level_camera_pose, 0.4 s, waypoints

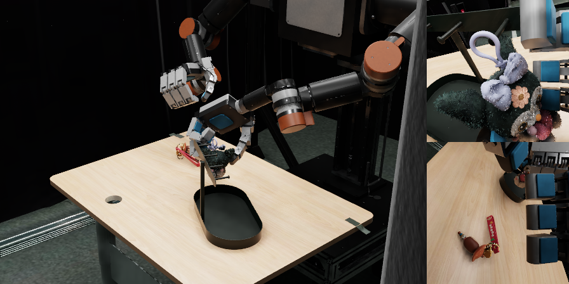R -47 736 1898, 31 76 -56, 86 3 52, 10, tips -100 -72 131, -86 -91 121, -61 -107 117, -35 -120 111. L 15 797 1599, -15 59 -79, -96 10 26, 19, tips -101 58 140, -100 117 136, -72 131 134, -23 100 73. Camera 917, 0 42 91, 100 0 0
R488684724531576444586503552010t500500500i500500500m500500500r500500500 L504699650485559421404510526019t500500500i500500500m500500500r500500500

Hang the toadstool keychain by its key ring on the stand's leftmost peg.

R486689721528583452582505557024t500504503i493490508m494490509r495490509 L503700649485559421404510526011r500500499
